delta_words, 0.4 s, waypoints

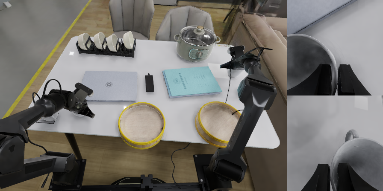R 531 622 693, 16 75 65, 97 -22 2, 6. L -270 626 390, -2 92 39, 85 22 -47, 6. Camera 695, 1 80 60, 100 -2 0

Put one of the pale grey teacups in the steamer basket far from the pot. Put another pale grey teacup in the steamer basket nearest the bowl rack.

R left 5 up 20 near 5 tipleft 1 close 6 L right 1 up 18 near 2 tipnear 1 close 5
